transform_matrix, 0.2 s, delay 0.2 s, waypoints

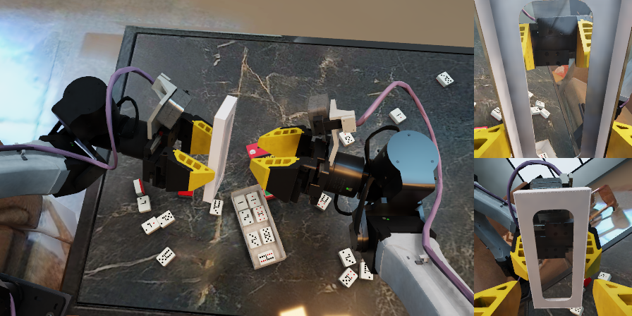R 301 -61 238, -1 100 -1, 85 0 -53, 52. L 284 8 210, -1 -100 -1, -86 0 51, 62. Camera 96 -82 729, 36 10 -93, 28 -96 0
right matrix: 0.529 0.848 -0.007 0.301 0.013 0.000 1.000 -0.061 0.848 -0.529 -0.012 0.238; gripper: 0.052
left matrix: 0.515 -0.857 -0.007 0.284 -0.016 -0.002 -1.000 0.008 0.857 0.515 -0.015 0.210; gripper: 0.062

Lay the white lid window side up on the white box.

right matrix: 0.526 0.851 -0.008 0.302 0.013 0.002 1.000 -0.047 0.850 -0.526 -0.010 0.239; gripper: 0.080
left matrix: 0.510 -0.860 -0.003 0.285 -0.009 -0.001 -1.000 0.008 0.860 0.510 -0.009 0.210; gripper: 0.061
